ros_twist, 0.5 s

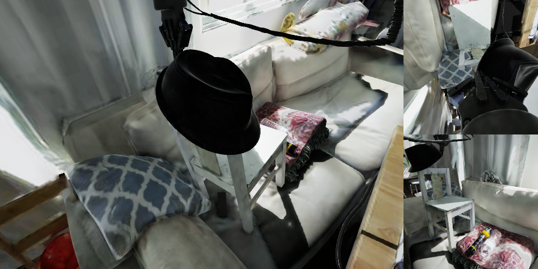R 670 231 609, -19 15 -97, -95 21 22, 4. Camera 272 573 842, 51 -51 -69, -75 -66 -6

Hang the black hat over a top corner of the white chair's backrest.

twist: {linear: {x: -0.001, y: 0.000, z: 0.000}, angular: {x: 0.00, y: 0.00, z: 0.00}}
gripper: {position: 0.000}
